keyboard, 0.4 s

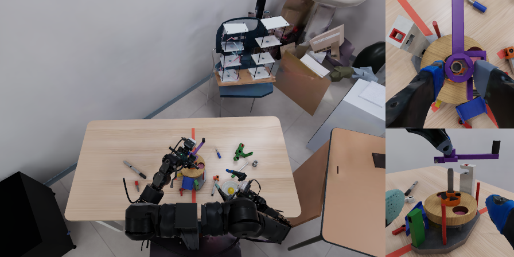R 113 1043 360, -80 -16 58, 59 1 81, 83. L -30 1016 465, 39 77 51, 79 1 -62, 26. Camera 1224, -2 86 52, 100 2 0

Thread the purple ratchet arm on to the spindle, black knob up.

R> x1 L> f11 w1 k1 q1 x13
